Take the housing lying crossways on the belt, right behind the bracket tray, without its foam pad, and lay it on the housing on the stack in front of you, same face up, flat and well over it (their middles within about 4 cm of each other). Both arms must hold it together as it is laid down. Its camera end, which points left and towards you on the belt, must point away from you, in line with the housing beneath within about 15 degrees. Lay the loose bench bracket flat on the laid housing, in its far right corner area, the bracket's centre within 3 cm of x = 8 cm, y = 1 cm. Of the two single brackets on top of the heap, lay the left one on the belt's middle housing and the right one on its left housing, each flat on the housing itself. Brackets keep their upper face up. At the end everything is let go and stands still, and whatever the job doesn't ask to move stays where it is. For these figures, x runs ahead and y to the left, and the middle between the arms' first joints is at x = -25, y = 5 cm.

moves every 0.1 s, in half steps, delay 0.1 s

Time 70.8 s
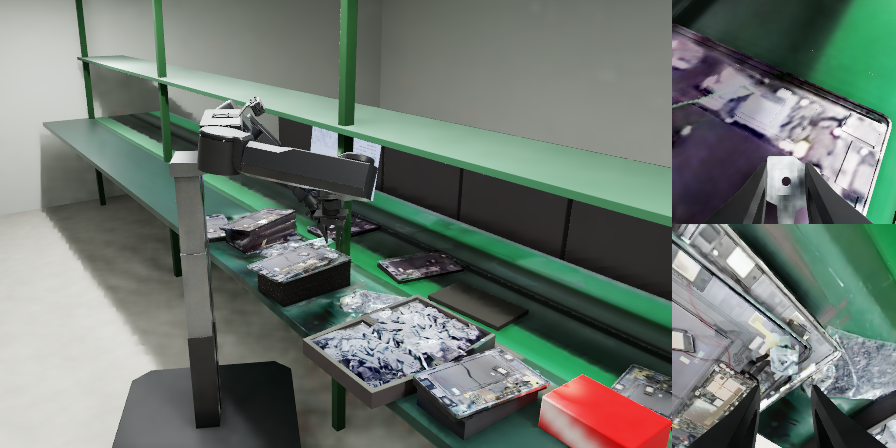C520 R497673678506600499599494486035e514592611 L496702793563571469455500411024e421605817

R498492499 L483528505501500506500
R501492498 L485522503501500506514
R503494500 L485522503501498506512
L486522502501498506508
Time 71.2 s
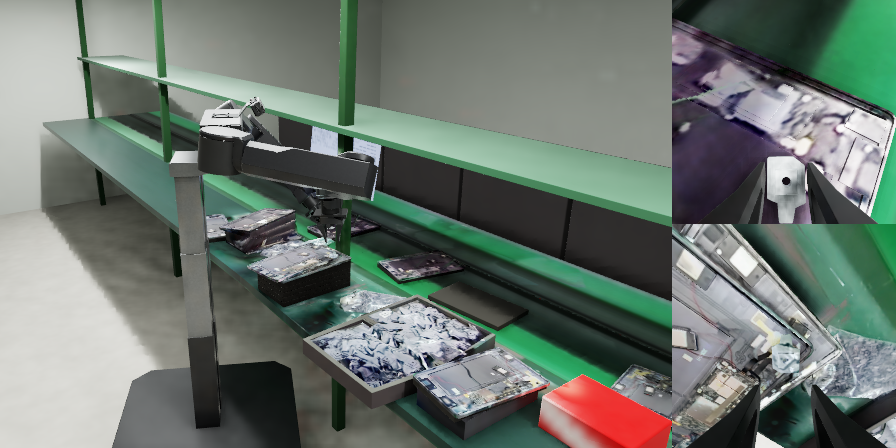C520 R497672678506600499599494486035e514591611 L496702793562572469455501411035e421606816

L484522500
L487518500
L493508502
L495498503502500501510
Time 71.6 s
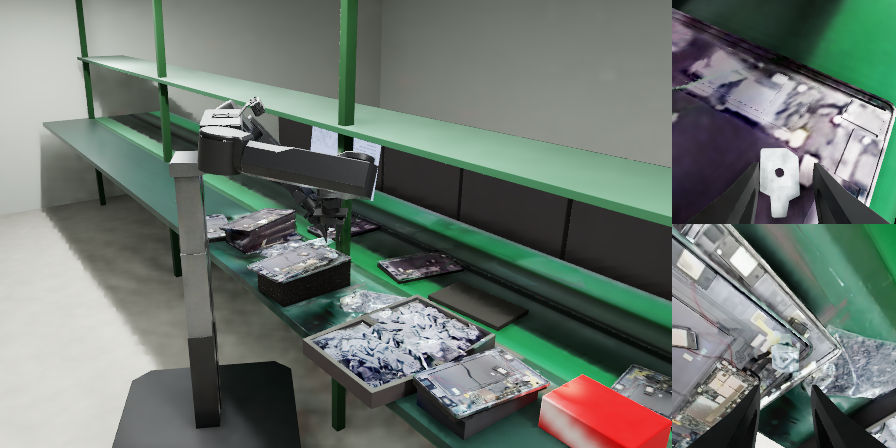C520 R497672678506600499599494486035e514591611 L494704793561573469455500411035e421606816

L492494504502500501510
L488476506500500500507
Re501488506 L485464506
Re501488506 L484458508
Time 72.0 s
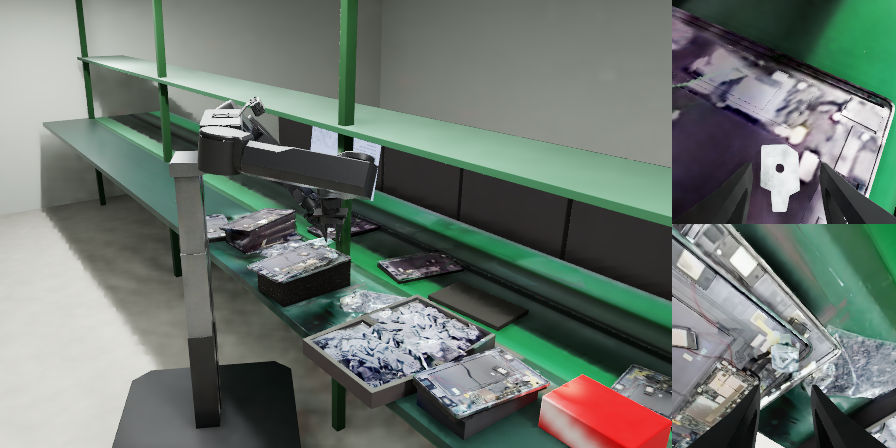C520 R497672678505600500599495486035e514591611 L493702794560574469455500411045e420605817

L490462500
R498500503 L497466490
R495502503 L502468491
R495502503 L501470496
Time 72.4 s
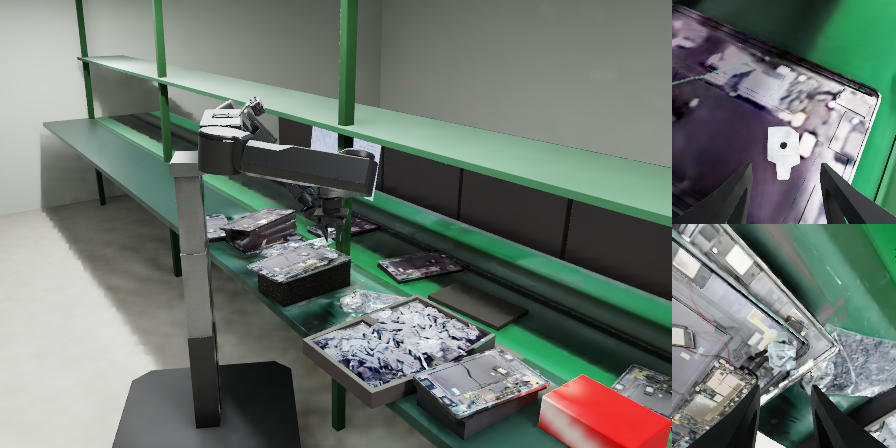C520 R498672678506600499599494486035e514589611 L490699795560574470455500411045e417600818

R496502502 L501470498
L500470497
L502470497
L507474495
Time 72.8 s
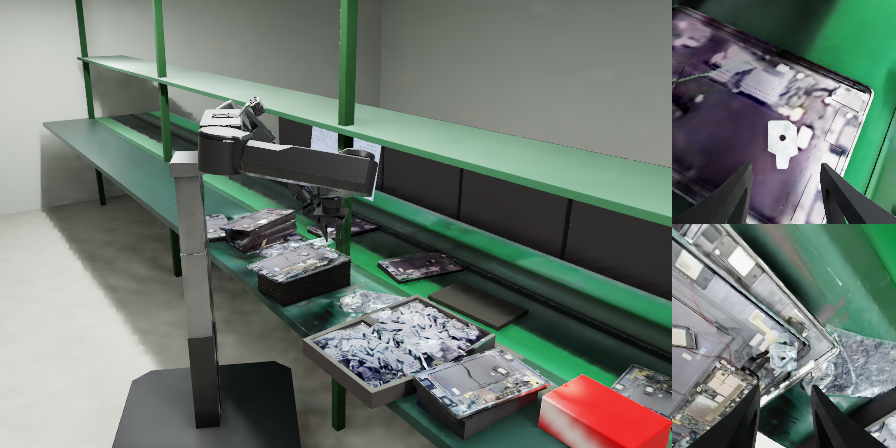C520 R497672678506600499599494486035e514590611 L488697796559575470455500411045e416598818

L509478495
L511480493
L511480493
L512484497
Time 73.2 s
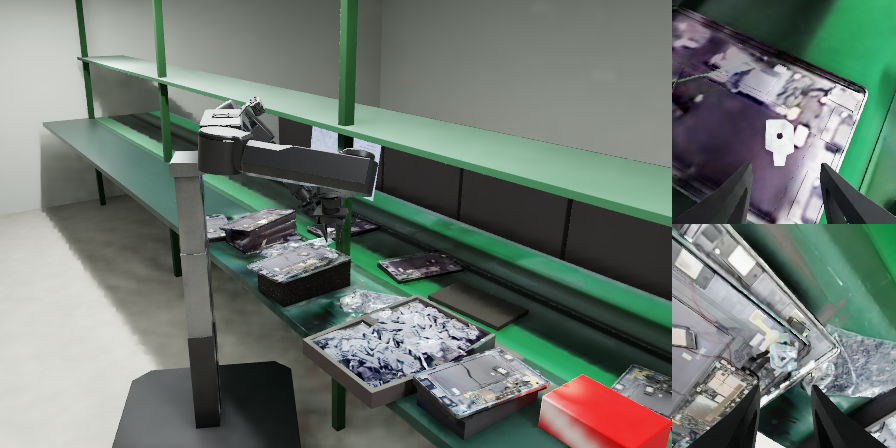C520 R497672678506600499599494486035e514590611 L488695795559574469455499411045e415597818

L508490499
L503496500
hold
hold
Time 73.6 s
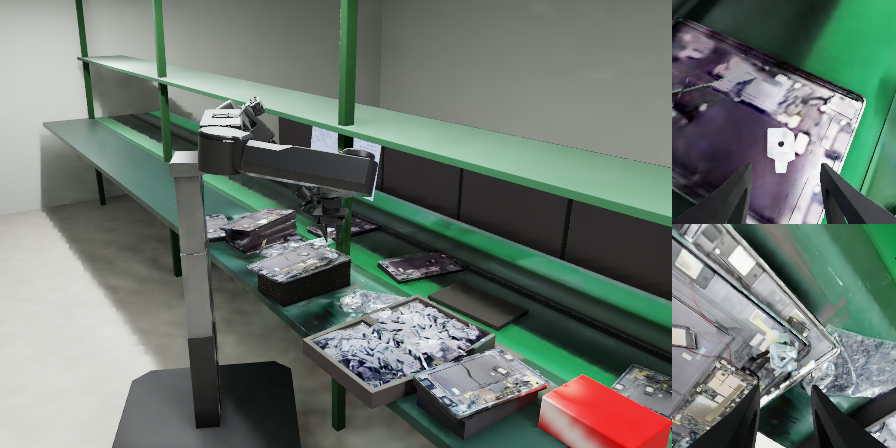C520 R497672678506600499599494486035e513589610 L489694795560574469455500411045e415597818

hold
R512504479506506499505
R524508457510510497505
R536510429511518499508
R543514414511524499506
R540516417512524497500
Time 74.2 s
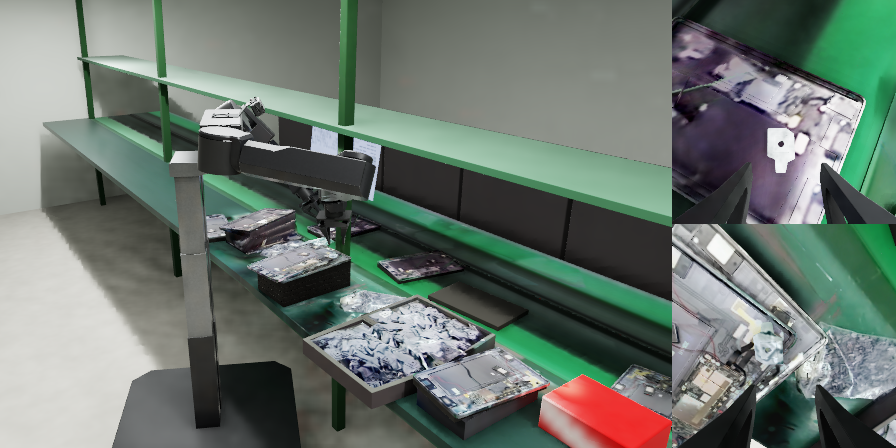C520 R503672670509599508597493478043e511590600 L489694795560574469455500411045e415596818

R521516445507514501500e468522424
R521516445507514501500e464524426
R530514442514518498500
R546514419512524494500
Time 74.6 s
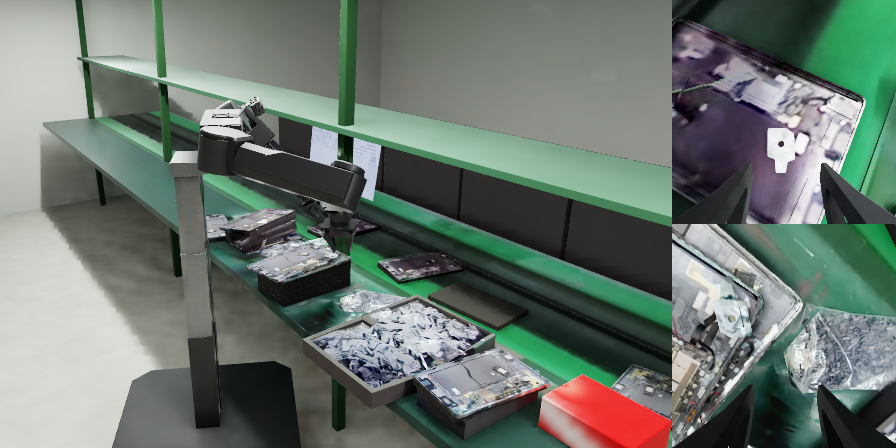C520 R505675662508599514596496473043e505592587 L489694795560574469455500411045e415596818

R541512435507520495500
R535514443507518495500
R538516439511518493500
R546520416511524493500
